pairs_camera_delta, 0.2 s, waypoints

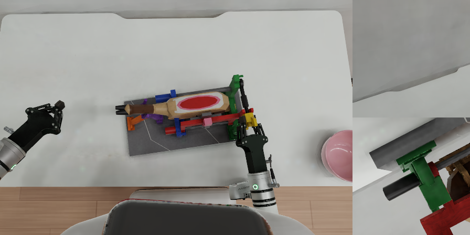R 194 10 733, -15 -97 17, -90 7 -43, 28. L -286 -29 668, 46 -68 58, 87 49 -12, 0. Camera 861, -2 -22 -98

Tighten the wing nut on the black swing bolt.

R: position x=-1 y=+1 z=+4 rotation rx=-0.7 ry=+0.0 rz=-0.2 grip=+13 | L: position x=+0 y=+0 z=+0 rotation rx=+0.0 ry=+0.0 rz=+0.0
